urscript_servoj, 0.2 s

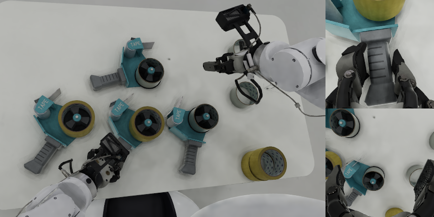R joints -21 -43 13 -110 -20 37 61, 454 -126 221, 43 20 -88, 41 -91 -1, 109. L joints 99 -41 -42 -104 69 4 -2, 241 127 34, 55 -57 -61, -73 -68 -2, 36. Camera 161 205 848, 24 -25 -94, -6 -97 24
servoj([-0.3626, -0.7473, 0.2305, -1.9165, -0.3541, 0.6540, 1.0574]) # right
rq_move(25) # right
servoj([1.7269, -0.7083, -0.7371, -1.8191, 1.2099, 0.0666, -0.0363]) # left
rq_move(180) # left

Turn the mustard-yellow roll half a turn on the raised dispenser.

servoj([-0.3489, -0.7578, 0.2205, -1.9058, -0.3576, 0.6400, 1.0663]) # right
rq_move(27) # right
servoj([1.7161, -0.7372, -0.7255, -1.7729, 1.2186, 0.0542, -0.0101]) # left
rq_move(255) # left
